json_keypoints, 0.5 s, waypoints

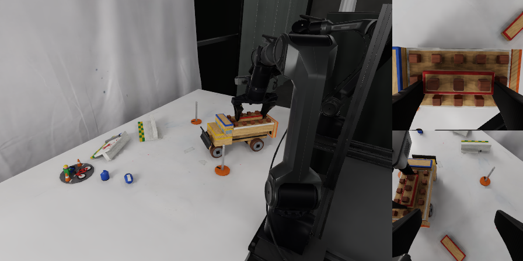R 276 -199 253, 47 54 -70, 77 -64 2, 100. L 232 -40 146, 20 -17 -97, -64 -77 0, 95. Camera -47 715 497, 50 -73 -47, -83 -56 0
{"right": {"points": [220.2, -263.8, 336.8, 230.0, -160.9, 251.4, 322.1, -237.3, 253.8]}, "left": {"points": [208.4, -19.7, 262.2, 195.5, -83.7, 146.4, 268.9, 4.3, 146.2]}}

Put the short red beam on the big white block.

{"right": {"points": [220.3, -264.0, 336.6, 230.0, -161.0, 251.3, 322.3, -237.4, 253.7]}, "left": {"points": [204.8, -15.2, 234.5, 197.5, -53.9, 115.2, 244.8, 3.4, 116.9]}}
